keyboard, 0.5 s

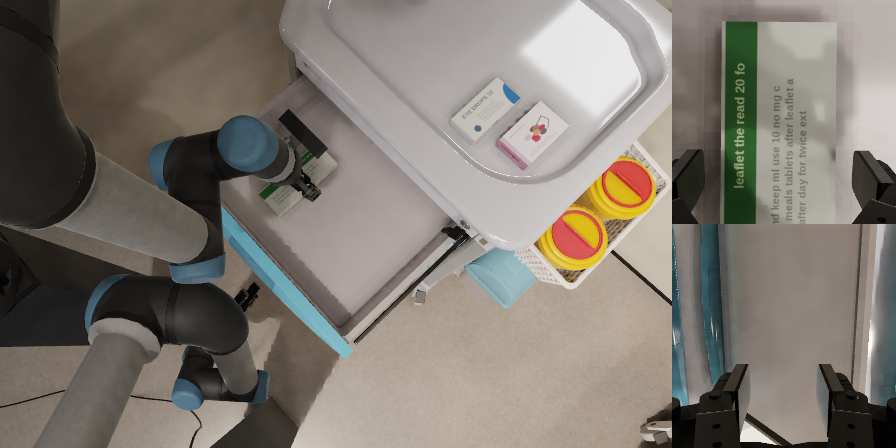R -205 1122 109, 56 -64 53, -47 -77 -44, 36. L -76 902 319, 18 97 17, 69 0 -73, 75. Camera 755, 0 97 24, 100 0 0

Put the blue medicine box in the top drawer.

R> x1 L> d22 r120 s21 x1
